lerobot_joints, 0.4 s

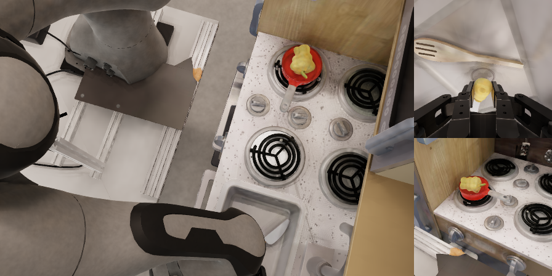R joints -96 52 40 -125 -18 152 24, 365 -329 37, 23 40 -89, -89 45 -2, 24. Camera 261 -302 909, -7 21 -98, 95 31 0
{"j1.pos": -96.0, "j2.pos": 52.2, "j3.pos": 39.8, "j4.pos": -125.0, "j5.pos": -17.7, "j6.pos": 151.7, "j7.pos": 24.1, "grip.pos": 29}

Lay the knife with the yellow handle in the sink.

{"j1.pos": -95.8, "j2.pos": 51.6, "j3.pos": 39.7, "j4.pos": -125.7, "j5.pos": -17.7, "j6.pos": 152.2, "j7.pos": 24.9, "grip.pos": 50}
